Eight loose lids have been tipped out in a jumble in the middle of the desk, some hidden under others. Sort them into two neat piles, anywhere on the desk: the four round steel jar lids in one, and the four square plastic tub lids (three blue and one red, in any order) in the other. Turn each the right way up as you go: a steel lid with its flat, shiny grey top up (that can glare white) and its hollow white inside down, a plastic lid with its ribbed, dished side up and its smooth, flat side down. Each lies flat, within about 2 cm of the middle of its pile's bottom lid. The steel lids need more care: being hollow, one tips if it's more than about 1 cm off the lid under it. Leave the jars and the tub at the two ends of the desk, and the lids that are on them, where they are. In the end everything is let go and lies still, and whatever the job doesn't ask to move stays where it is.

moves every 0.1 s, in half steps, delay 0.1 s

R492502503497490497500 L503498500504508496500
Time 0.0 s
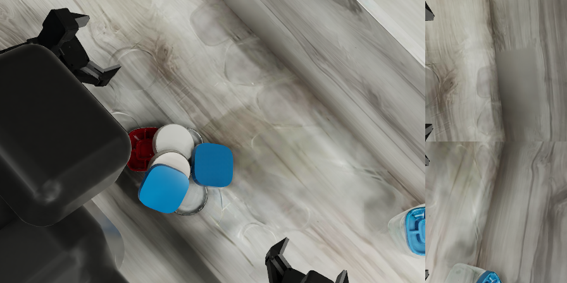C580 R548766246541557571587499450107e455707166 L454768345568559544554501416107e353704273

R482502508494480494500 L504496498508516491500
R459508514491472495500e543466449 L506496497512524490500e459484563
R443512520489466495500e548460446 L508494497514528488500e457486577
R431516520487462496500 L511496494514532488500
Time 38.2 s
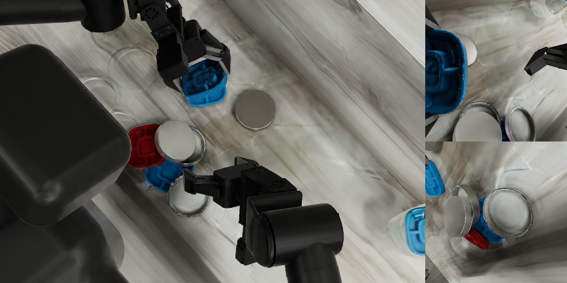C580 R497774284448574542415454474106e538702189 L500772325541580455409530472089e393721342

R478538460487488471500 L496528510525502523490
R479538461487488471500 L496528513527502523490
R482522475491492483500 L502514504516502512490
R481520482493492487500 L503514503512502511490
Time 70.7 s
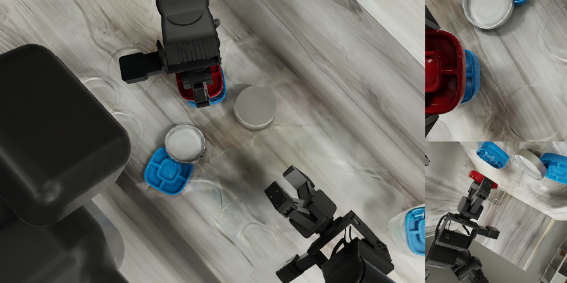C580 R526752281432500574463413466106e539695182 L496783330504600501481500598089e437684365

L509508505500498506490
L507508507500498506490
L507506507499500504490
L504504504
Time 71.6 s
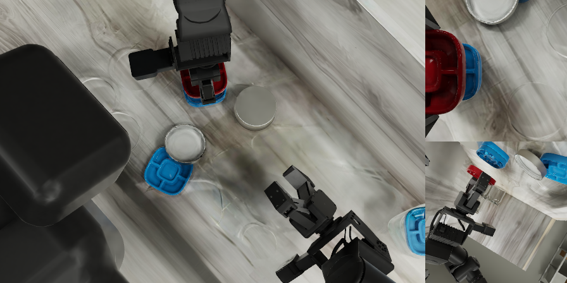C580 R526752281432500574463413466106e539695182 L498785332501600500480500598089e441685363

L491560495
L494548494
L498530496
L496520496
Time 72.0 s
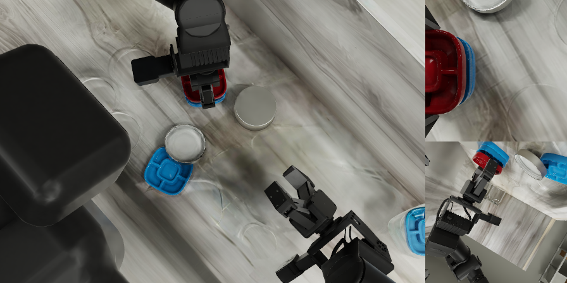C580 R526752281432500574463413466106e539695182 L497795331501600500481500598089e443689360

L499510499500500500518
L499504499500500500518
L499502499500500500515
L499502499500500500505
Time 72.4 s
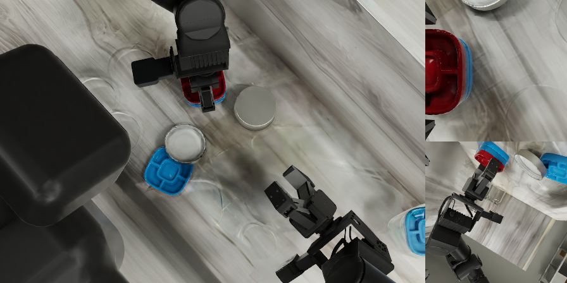C580 R526752281432500574463413466106e539695182 L497796331500600500481500598104e443690359

hold
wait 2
L499484499
L499466499
L501456493496496502500
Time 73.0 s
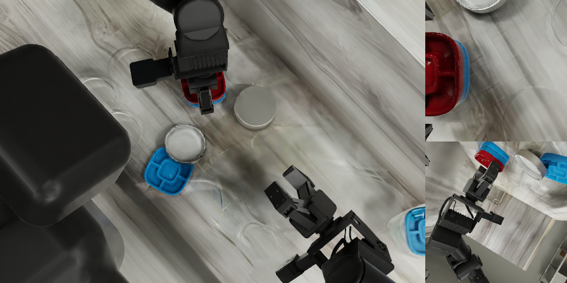C580 R526752281432500574463413466106e539695182 L496794330500600500481500598107e442689360

L502452486493494504500
L496458466492494506500
L492466448490492504500
L492476451492494503500e489514500
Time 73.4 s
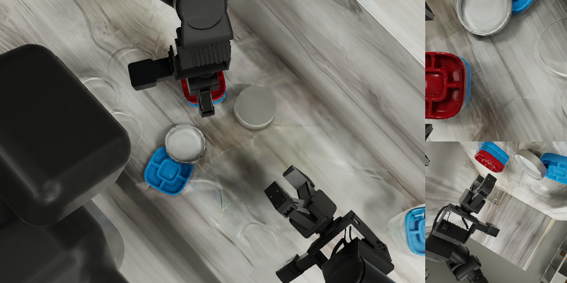C580 R526752281432500574463413466106e539695182 L495786325496600495476504597107e441688362

L487488447490494504500e490522496
L483494431489492506500
L484496441492494506500
L487502449490496504500
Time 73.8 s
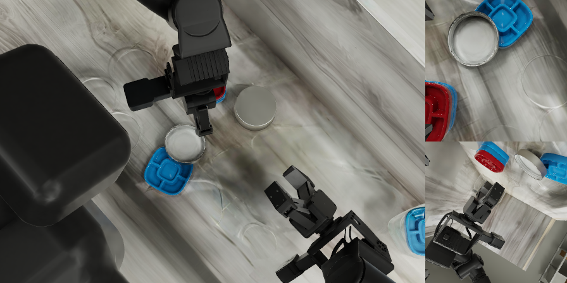C580 R526752281432500574463413466106e539695182 L492784314493599488471509595107e440691361

L490508458492494503500
L491510461494496503500
L491506466494498503500
L494504472494498503500
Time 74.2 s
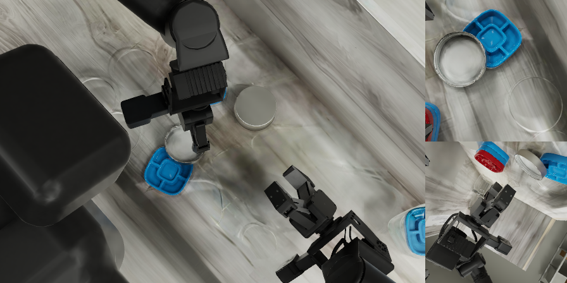C580 R526752281432500574463413466106e539695182 L490785305491598483467513594107e440694359

L495504482
L498506487499498501500
L498508490497496503500
L498510490494496503500
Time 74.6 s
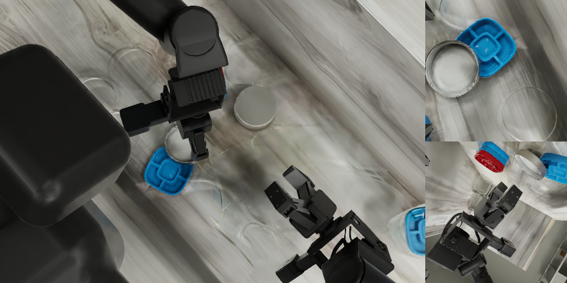C580 R526752281432500574463413466106e539695182 L489786302490598481466515593107e440695358

L498510490494496503500
L497508492
L497508492496498502500
L498504496
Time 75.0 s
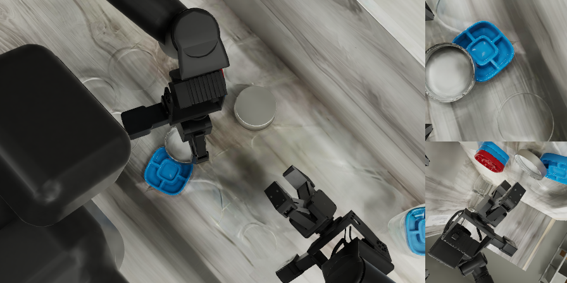C580 R526752281432500574463413466106e539695182 L489788300489597478463517592107e440697357

hold
hold
hold
L498526496504500504500
L496550493510502507500
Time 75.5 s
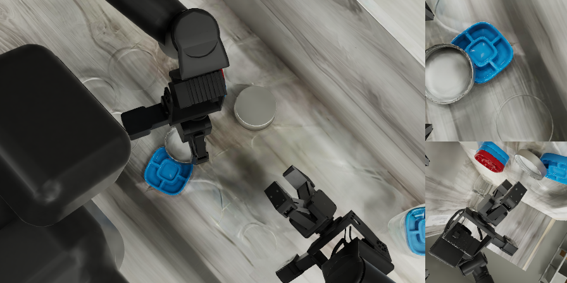C580 R526752281432500574463413466106e539695182 L489789300488597477463517591107e440697357

L491550489507502507500
L493540490
L496528496
L494520494
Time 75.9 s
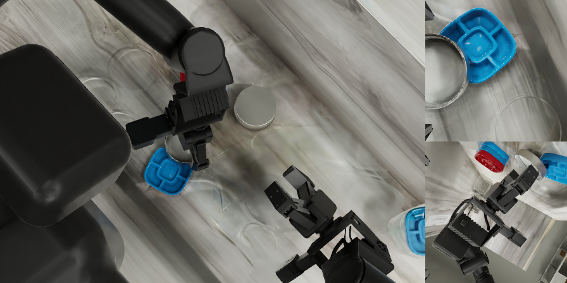C580 R526752281432500574463413466106e539695182 L488798299485597481463512592107e443701352

L497510497500500500468
L499504499500500500468e493510496
L500502500500500500475e493508499
L500500497499500499492
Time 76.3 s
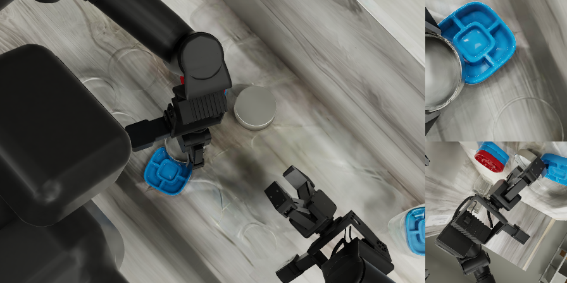C580 R526752281432500574463413466106e539695182 L487800298485597481463512592084e443702351

L500500500500500500492
L499500501500500500492
L503470506
L507438510
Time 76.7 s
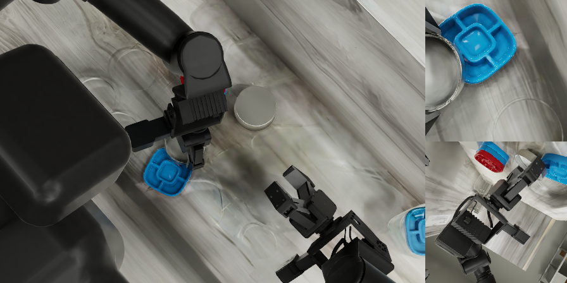C580 R526752281432500574463413466106e539695182 L487799298484597481463512592084e443702351

L513452510
L510482507
hold
hold
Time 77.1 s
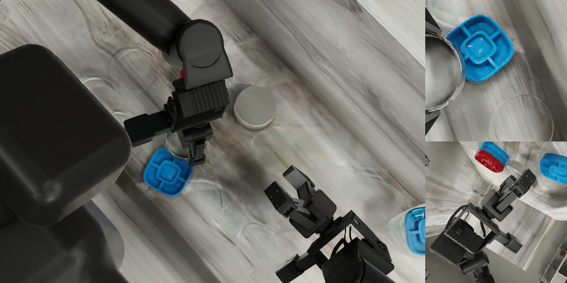C580 R526752281432500574463413466106e539695182 L488792299485597481463513592084e441700354

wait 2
L503490500493494496490
L506482500484490493490
L509472505476484491490
L510464507471480489490
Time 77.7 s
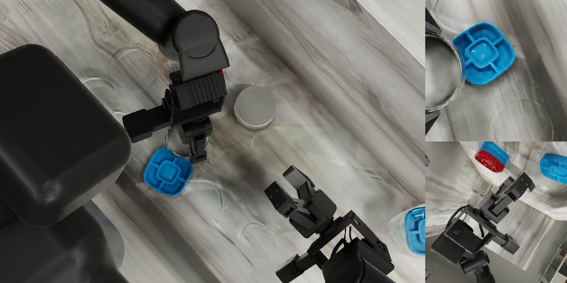C580 R526752281432500574463413466106e539695182 L489790299490596472459521589084e438699357

L512462511469480489490
L513464510469480489490
L516466512469480489490
L514466511469480489490
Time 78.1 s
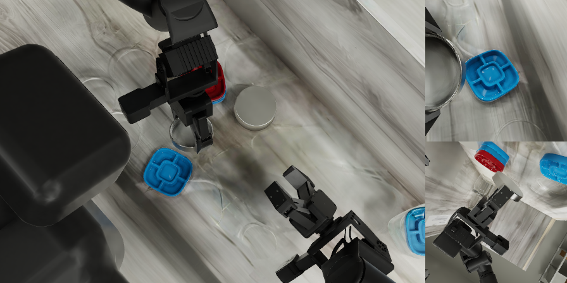C580 R526752281432500574463413466106e539695182 L492781300503587451450544575084e429697362

L516466515471480489490
L514466514471480489490
L514468514469478489490
L514468514469480489490
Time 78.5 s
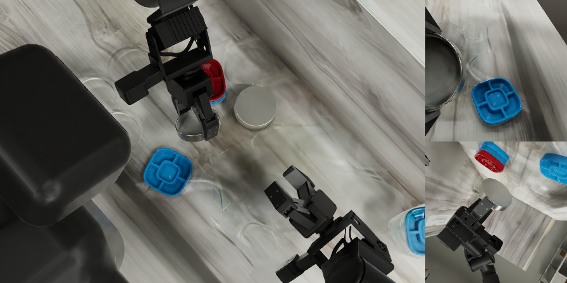C580 R526752281432500574463413466106e539695182 L497772302521570432445566552084e421697365

L514468514470480491490
L516466512469480489490
R495498511507500493500 L513468512469480489490e472518492
R488498522512500487500 L514470514470480491490e473520491
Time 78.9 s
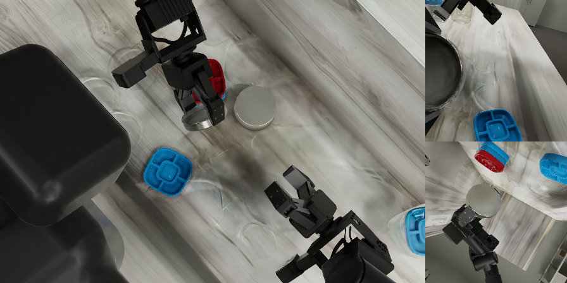C580 R526752281432500574462414466106e539696182 L500766305534554423446578530084e416698365

R474494542517500485500 L514472511470480491490
R463492559518500484500 L513474510473482491490
R469492550515500487500 L507482507480488495490
R470490549515500487500 L507480507480488495490
